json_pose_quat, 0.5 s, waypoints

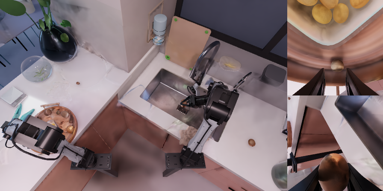R 324 -279 48, 13 78 -61, 19 -62 -76, 36. L 74 514 41, -13 0 -99, -6 -100 1, 32. Camera -135 -20 968, 49 -1 -87, -1 -100 1
{"right": {"position": [0.324, -0.279, 0.048], "rotation": [0.429, -0.896, -0.060, -0.099], "gripper": 0.036}, "left": {"position": [0.074, 0.514, 0.041], "rotation": [0.004, 0.997, -0.029, -0.065], "gripper": 0.032}}

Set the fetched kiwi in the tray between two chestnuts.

{"right": {"position": [0.340, -0.217, 0.070], "rotation": [0.490, -0.859, -0.018, -0.147], "gripper": 0.031}, "left": {"position": [0.117, 0.470, 0.105], "rotation": [0.017, 0.996, 0.038, -0.079], "gripper": 0.038}}
